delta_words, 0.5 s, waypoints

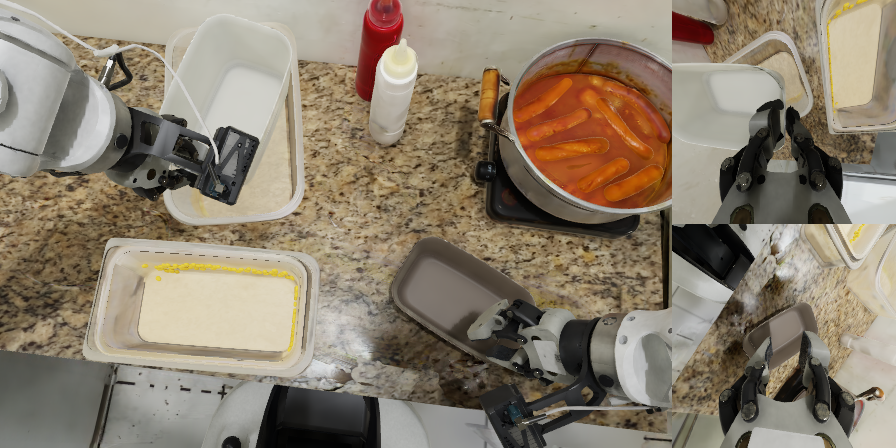R 180 608 11, -55 83 10, -47 -40 78, 37. L -167 546 201, 29 95 11, -34 21 -92, 2. Camera 771, 0 97 24, 100 0 0

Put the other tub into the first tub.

R right 50 down 19 near 3 tipaway 2 ccw 12 tipright 4 open 1 L left 48 down 7 near 52 tipaway 1 cw 33 tipleft 2 close 2
